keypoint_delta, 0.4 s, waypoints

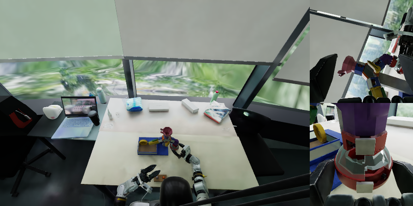R 154 955 482, -70 8 71, 71 5 70, 66. L 16 841 288, 86 -27 43, 31 95 -2, 76. Camera 1016, 0 71 70, 100 0 0

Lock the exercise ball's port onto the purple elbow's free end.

R504499500490497491512501511 L500500500502504500498496500
